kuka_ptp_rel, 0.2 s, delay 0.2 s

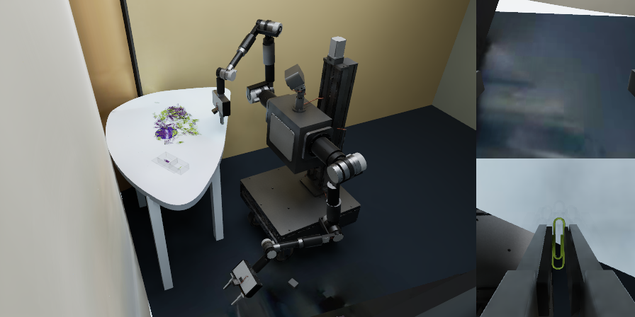R joints 84 93 -59 -110 -1 -64 -147, 364 -286 47, -1 0 -100, -3 -100 0, 6. L joints -80 -90 103 -100 14 45 -18, 633 399 -470, 73 -1 -68, 0 -100 2, 82. Torso joints 151. Base. Head -31 33. Camera 1018 1302 1114, -34 -72 -61, -90 43 0

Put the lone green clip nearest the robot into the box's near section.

R: GRIP(2.0)
